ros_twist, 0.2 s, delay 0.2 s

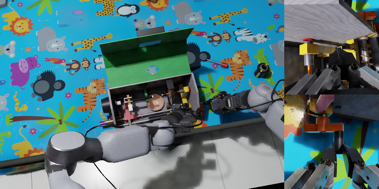R 509 -286 290, 34 39 -85, 92 3 39, 14. L 504 -176 337, 55 -48 -68, -79 -2 -62, 0. Camera 105 84 1605, 35 -6 -93, -17 -99 0

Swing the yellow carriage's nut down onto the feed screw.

right_twist: {linear: {x: 0.000, y: 0.000, z: 0.000}, angular: {x: 0.00, y: 0.00, z: 0.00}}
right_gripper: {position: 0.008}
left_twist: {linear: {x: 0.000, y: 0.000, z: 0.000}, angular: {x: 0.00, y: 0.00, z: 0.00}}
left_gripper: {position: 0.000}
